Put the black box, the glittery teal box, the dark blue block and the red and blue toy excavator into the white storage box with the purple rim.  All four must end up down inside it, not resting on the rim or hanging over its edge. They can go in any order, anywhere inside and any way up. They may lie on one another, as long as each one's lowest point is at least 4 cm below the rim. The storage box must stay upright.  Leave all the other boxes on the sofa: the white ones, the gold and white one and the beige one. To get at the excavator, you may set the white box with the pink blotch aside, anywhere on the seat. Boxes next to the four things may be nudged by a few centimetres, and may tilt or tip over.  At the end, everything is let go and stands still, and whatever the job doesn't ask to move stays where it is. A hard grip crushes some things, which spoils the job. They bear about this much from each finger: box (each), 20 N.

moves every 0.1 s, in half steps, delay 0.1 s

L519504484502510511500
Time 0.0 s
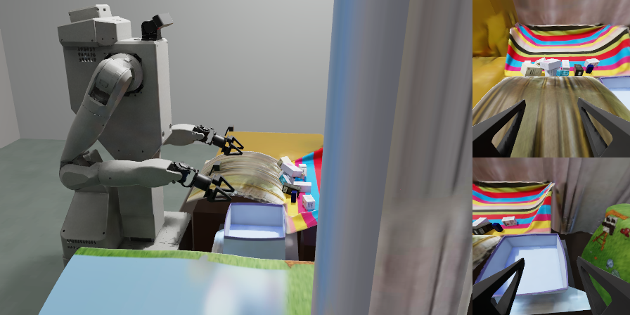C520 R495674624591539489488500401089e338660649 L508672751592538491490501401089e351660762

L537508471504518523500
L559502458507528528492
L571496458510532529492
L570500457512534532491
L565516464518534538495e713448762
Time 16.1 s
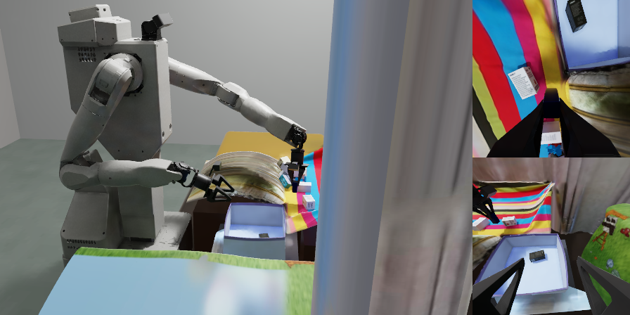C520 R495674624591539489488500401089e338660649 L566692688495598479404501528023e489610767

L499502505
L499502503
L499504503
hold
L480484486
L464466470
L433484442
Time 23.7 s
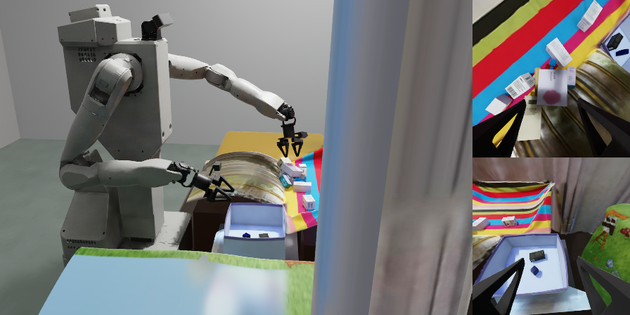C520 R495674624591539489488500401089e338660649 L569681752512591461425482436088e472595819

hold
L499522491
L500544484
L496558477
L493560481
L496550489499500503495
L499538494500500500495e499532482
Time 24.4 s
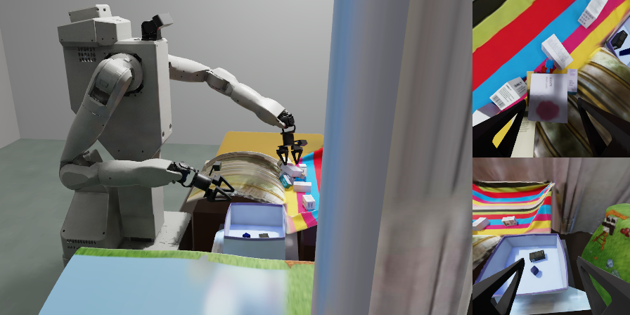C520 R495674624591539489488500401089e338660649 L568690747511591460425481437087e473599815

L501526495500500500494e497528488
L498524497500500500494
L496518500501500502494
L500504500500500500494
L501502502502500499494
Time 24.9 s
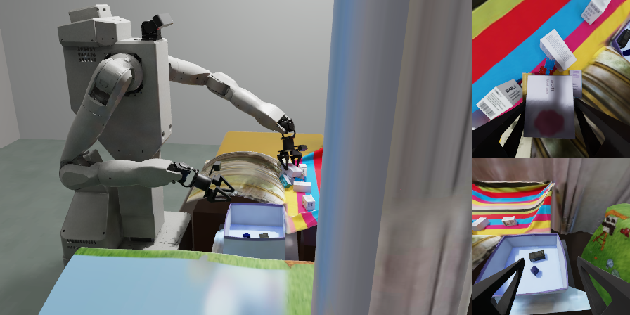C520 R495674624591539489488500401089e338660649 L568695746511591460425481437076e473604812

L499502503502500499494
L498502501500500500494
L499502503500500500494
L499502503500500500494
L500500500500500500494
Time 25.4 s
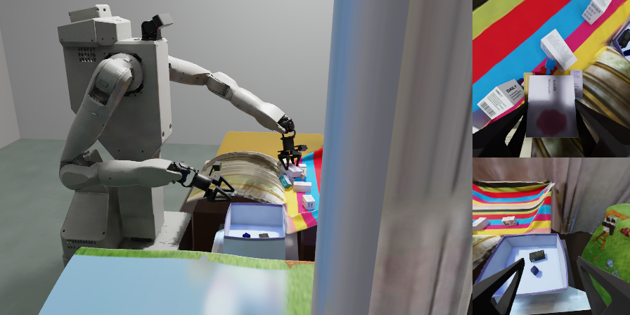C520 R495674624591539489488500401089e338660649 L569696746511591460425481437067e473604812

L500500500500500500495
L498500501500500500495
L498500501
L504494502500500500507
L507486500
L506464499
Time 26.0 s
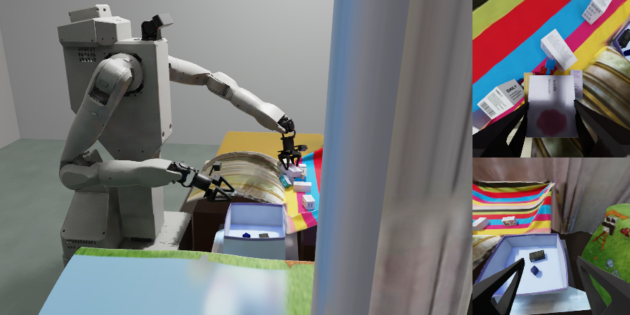C520 R495674624591539489488500401089e338660649 L568696746511591460425481437066e473603813

L507444500
L508428498
L514420504
L516444507
L513472506
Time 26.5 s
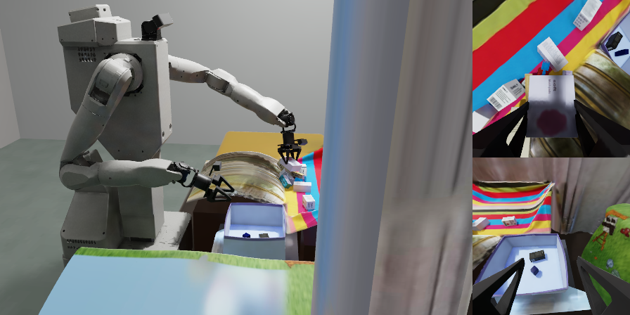C520 R495674624591539489488500401089e338660649 L568686745510591460424481437066e473600815

L504490502
L503494501
L503496501
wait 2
L499506470500508496500
L497514439498518492500
L497522400496534486500
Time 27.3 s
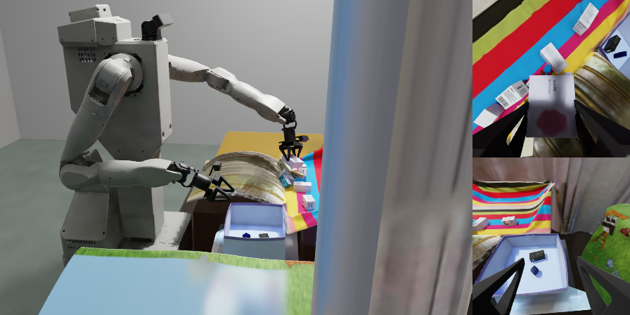C520 R495674624591539489488500401089e338660649 L570683744511591460423482439066e474599814

L493528370494544482500
L495526361492548479500
L498524371491548477500e525540427
L502530381492546479500e519548422
L500544382492542482500
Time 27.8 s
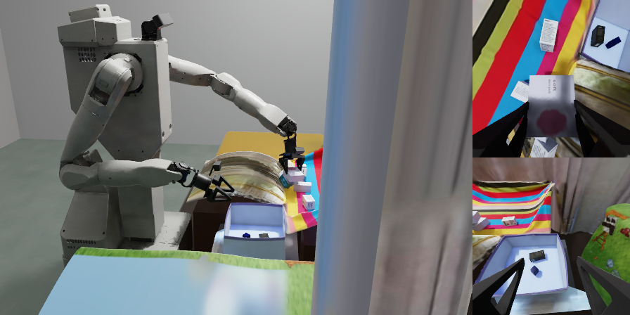C520 R495674624591539489488500401089e338660649 L569690716509587451403496474066e480604801

L487566415497530490500
L486568436499520494500
L493554469498510497500e493544457
L496544486e489540469
L499538503
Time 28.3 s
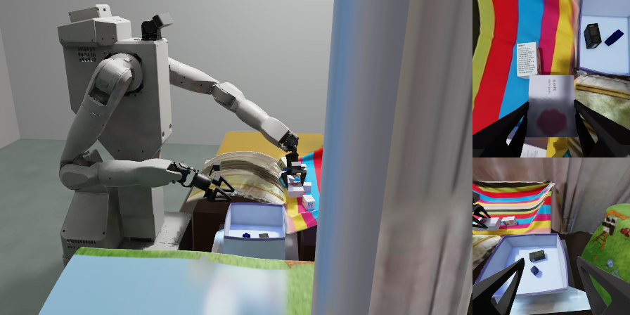C520 R495674624591539489488500401089e338660649 L568702699506584447400504495066e483613786

L496536505
L500512496500500500524
L499500491500500500524
L499498491500500500514
L499498491
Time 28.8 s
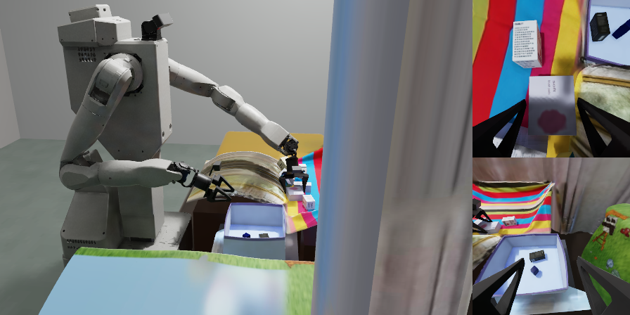C520 R495674624591539489488500401089e338660649 L568708703506585448400503493088e481617785

L500496493
L501498495
L501498495
L502498496
hold
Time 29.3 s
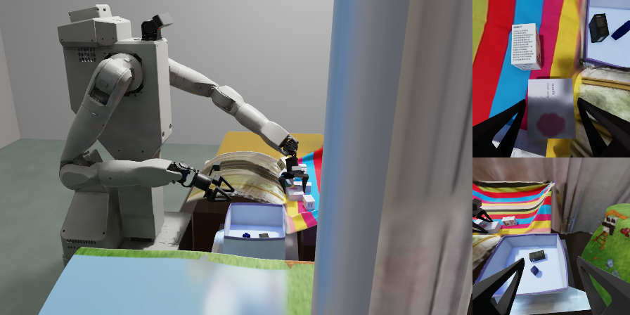C520 R495674624591539489488500401089e338660649 L568708702506585448400503493088e481617784

hold
hold
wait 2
L504478500
L509456499
L506444503506512499500
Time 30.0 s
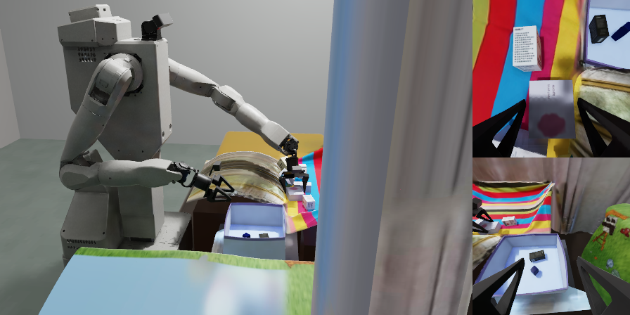C520 R495674624591539489488500401089e338660649 L568706701506585448400503493088e482615784

L507440508512522497500
L509452520521532497500
L503462521526540496500
L502470520528542497500e519478473
L499470510526542496500e514490469
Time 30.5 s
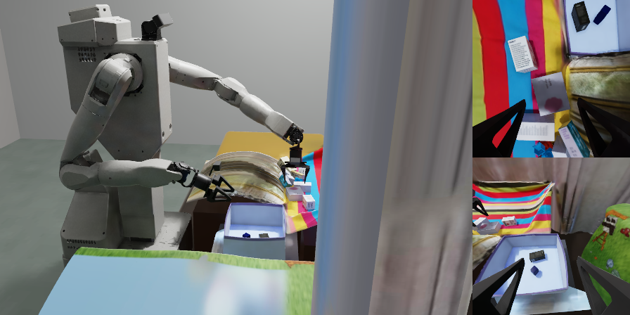C520 R495674624591539489488500401089e338660649 L568695706494593463402502519088e487606783

L493478504522542498500
L483492515526544501500
L491492519528542500500
L498484520525540499500e505502476
L501478521526542496496e500510481
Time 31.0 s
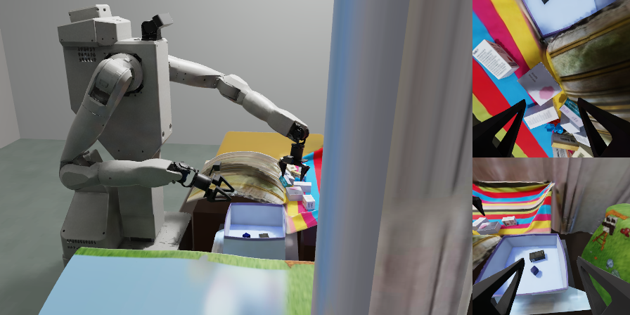C520 R495674624591539489488500401089e338660649 L565691710485598490417493555088e491601777

L492490518522540498500
L480508528527542503500
L482504529529544502500
L487494526527544498500e496510498
L493486527524542497500e492516507
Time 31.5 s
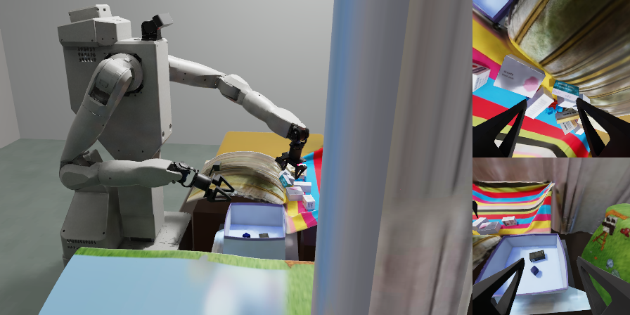C520 R495674624591539489488500401089e338660649 L563690718487597520443476578085e492601773

L485506530519534500500
L477524537520528502500
L486526539514518501500
L492520530508510502500e486528511
L496514516503506501500e488528507
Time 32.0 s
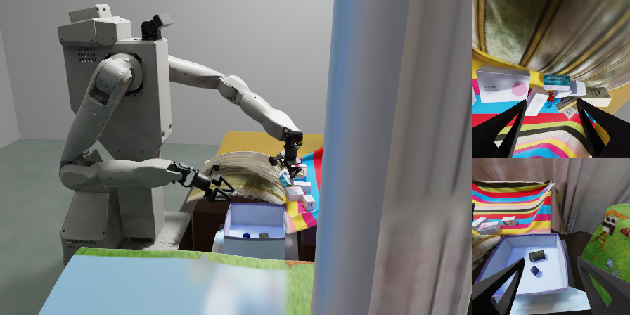C520 R495674624591539489488500401089e338660649 L561689722496593537465465587085e491602774

L491516508
L492514510
L495508508
L497504506
L497504506
